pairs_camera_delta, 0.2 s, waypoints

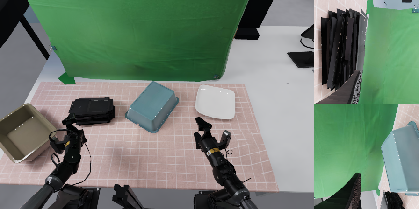R 180 103 795, -27 -64 72, 7 73 68, 99. L -372 90 830, -26 -58 77, -10 -78 -62, 99. Camera 941, 0 -56 -83

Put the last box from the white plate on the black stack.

R: position x=+0 y=+0 z=+0 grip=+1 | L: position x=-4 y=-1 z=-5 rotation rx=+1.4 ry=-1.1 rz=-0.3 grip=+1
